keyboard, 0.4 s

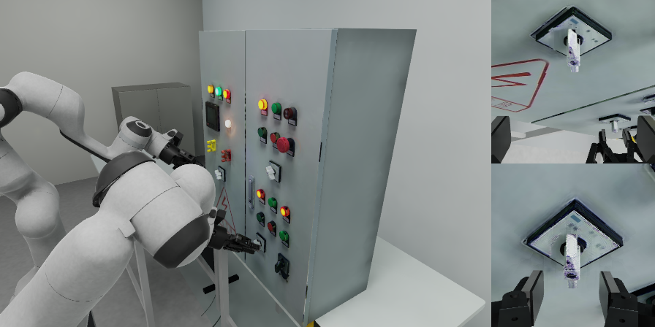R 24 667 862, 91 41 7, 37 -71 -60, 40. L -180 491 1089, 82 56 -15, 37 -71 -60, 85. Camera 835, 0 38 92, 100 0 0

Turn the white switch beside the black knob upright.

R> w1 x40
